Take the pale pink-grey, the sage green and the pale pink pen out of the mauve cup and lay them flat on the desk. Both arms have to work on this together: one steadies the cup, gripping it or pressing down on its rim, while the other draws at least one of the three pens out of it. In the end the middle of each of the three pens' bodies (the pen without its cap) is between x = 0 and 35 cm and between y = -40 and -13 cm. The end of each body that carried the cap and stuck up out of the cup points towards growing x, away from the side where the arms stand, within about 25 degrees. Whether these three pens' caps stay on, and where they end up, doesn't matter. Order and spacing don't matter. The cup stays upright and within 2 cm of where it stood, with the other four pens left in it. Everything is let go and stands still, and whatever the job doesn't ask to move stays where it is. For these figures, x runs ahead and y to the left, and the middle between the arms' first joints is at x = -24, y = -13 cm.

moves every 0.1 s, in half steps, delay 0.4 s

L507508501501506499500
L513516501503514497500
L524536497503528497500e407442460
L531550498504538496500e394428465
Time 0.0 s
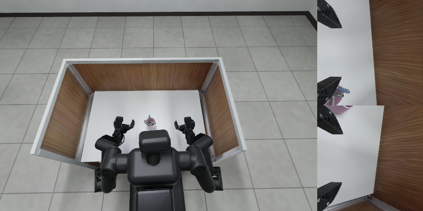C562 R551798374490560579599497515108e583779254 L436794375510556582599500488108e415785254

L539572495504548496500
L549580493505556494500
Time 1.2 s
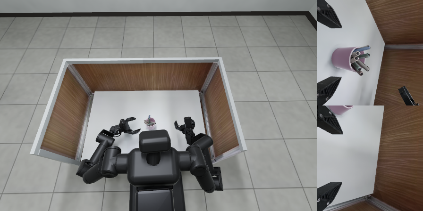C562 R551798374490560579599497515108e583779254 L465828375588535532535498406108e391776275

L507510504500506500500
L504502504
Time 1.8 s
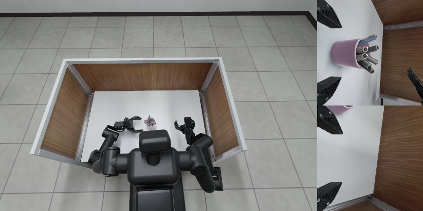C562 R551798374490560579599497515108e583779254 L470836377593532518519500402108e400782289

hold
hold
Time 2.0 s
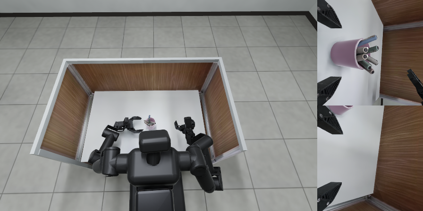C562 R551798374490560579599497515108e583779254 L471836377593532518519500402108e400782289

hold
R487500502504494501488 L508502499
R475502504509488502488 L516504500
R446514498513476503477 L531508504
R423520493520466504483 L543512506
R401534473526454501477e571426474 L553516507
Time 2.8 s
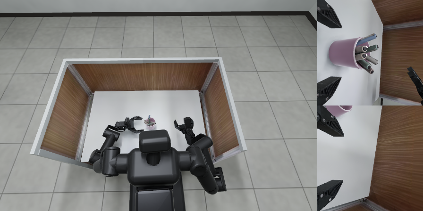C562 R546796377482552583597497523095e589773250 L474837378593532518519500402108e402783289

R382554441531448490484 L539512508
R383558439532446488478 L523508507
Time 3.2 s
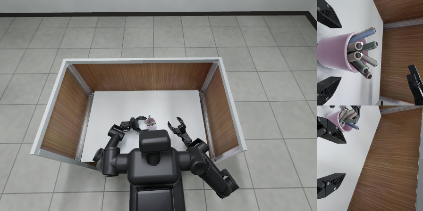C562 R524800372454532583584486553069e600763248 L485840379593531518519500402108e408785292

R413552474530458487500 L500502500500500500471
R441534491522470490500 L500500500500500500476
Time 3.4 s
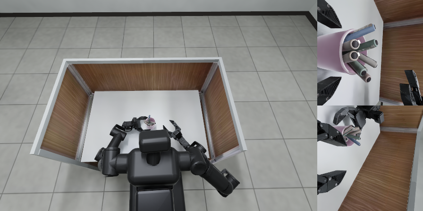C562 R511805366439524575571475566057e601765252 L488841380593531517518500402108e410786293

R463522502514480493500 L500500500500500500490
R480508504508490497500 L500500500500500500493
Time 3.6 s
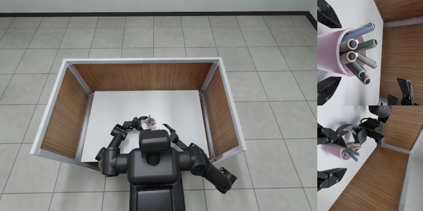C562 R503810362430520569561466572049e600768256 L488841380593531518519500402106e410786294

R493502505 L500500500500500500492
L500500500500500500492
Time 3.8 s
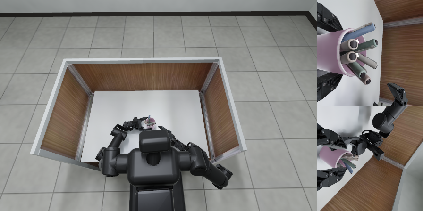C562 R494815359421516559547455576047e597772262 L488841380593531518518500402088e410786294

hold
hold
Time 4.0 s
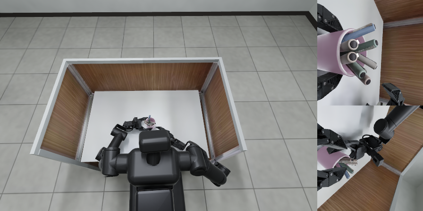C562 R492817359418516556543451576047e596774264 L488841380593531518518500402088e410786294

R495502503500500500478
R489504506500500500478
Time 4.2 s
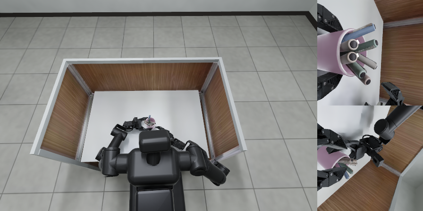C562 R492816360418516556543451576047e596774265 L488841380593531518518500402088e410786294

R478506515500500500484
R472508523499500499494
R466506526
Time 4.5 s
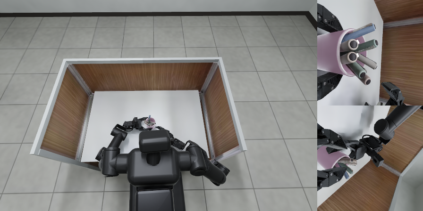C562 R492816360418516556543451576045e596775265 L488841380593531518518500402088e410786294

R465506528
R469506523
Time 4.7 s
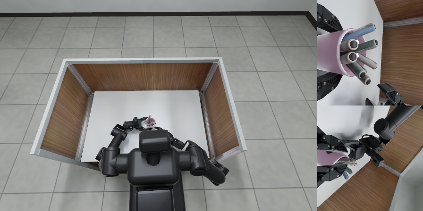C562 R490817360418516556543451576029e594776266 L488841380593531518518500402088e410786294

R474504520
R484504512
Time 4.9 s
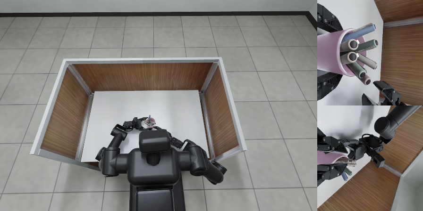C562 R486818363418516556542452577026e591778268 L488841380593531518518500402088e410786294

R489502506
R495502503500500500475
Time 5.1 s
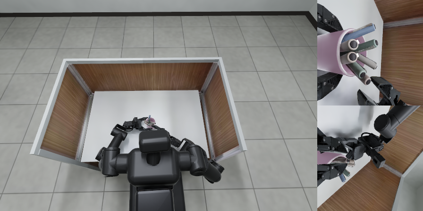C562 R483819366418516556542452576026e588780269 L488841380593531518518500402088e410786294

R499500501499500501475
R500500500500500500484
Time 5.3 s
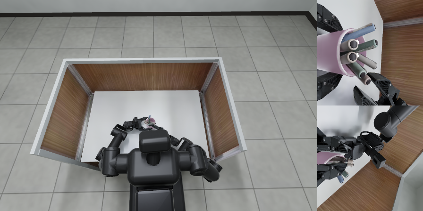C562 R481819367418516556543452576026e587782270 L488841380593531518518500402088e410786294

R500500500500500500488
R497494497500500500488
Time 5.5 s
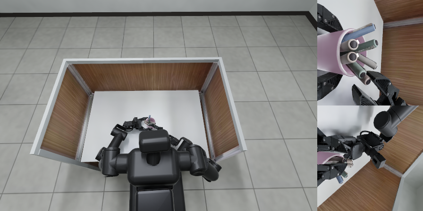C562 R480819368418516556543452576021e586782271 L488841380593531518518500402088e410786294

R497486495500500500488
R489468485
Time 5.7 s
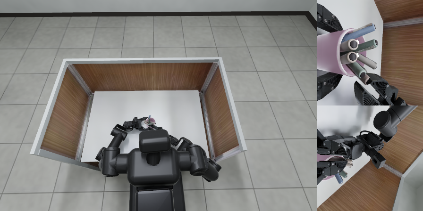C562 R480819368418516556543452577013e586782271 L488841380593531518518500402088e410786294

R486454480
R486456480
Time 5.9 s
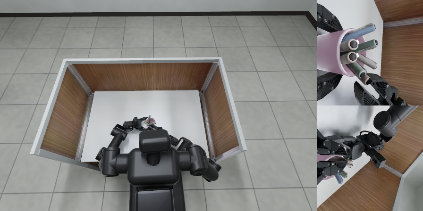C562 R480819368418516556543452576013e586782271 L488841380593531518518500402088e410786294

R491466484
R496484489
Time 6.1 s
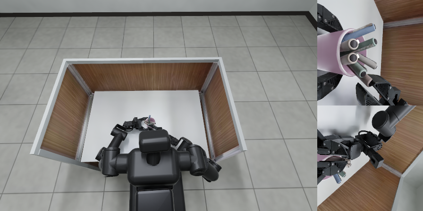C562 R479816367419516556543452576013e586782269 L488841380593531518518500402088e410786294

R500494494
hold
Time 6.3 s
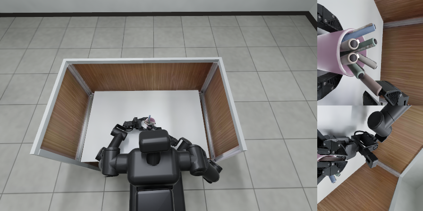C562 R477811365418516556543452576013e587781268 L488841380593531518518500402088e410786294

hold
hold
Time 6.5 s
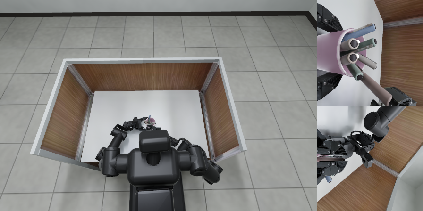C562 R477809363418515555543452576013e587781267 L488841380593531518518500402088e410786294

R498490496
R492476491
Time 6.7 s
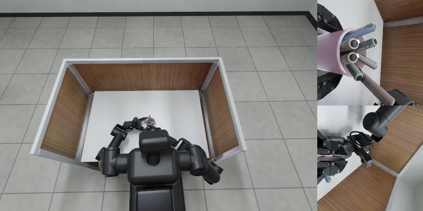C562 R477809363418516555543452577013e588780267 L488841380593531518518500402088e410786294

R485448478
R477430469
R474420463499498507490
R474420461495496514490
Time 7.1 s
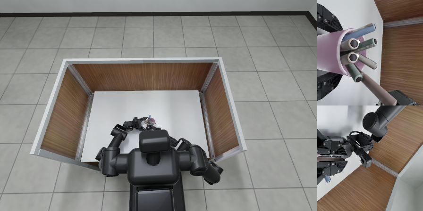C562 R476808363418516556543452576013e588780266 L488841380593531518518500402088e410786294

R490446469483496525490
R507468477474496533490
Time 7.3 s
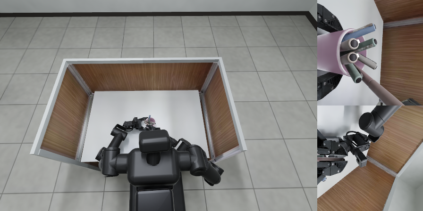C562 R475802361419516556543451576013e588780264 L488841380593531518518500402088e410786294

R539500495461498532490
R560522505450498533490
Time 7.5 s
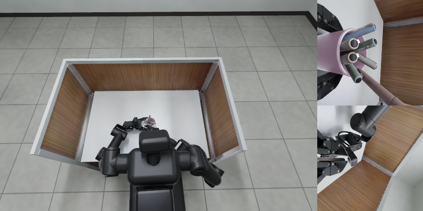C562 R472794357418514555543453577013e588779262 L488841380593531518518500402088e410786294

R575534518442504523490
R581538523437506514490
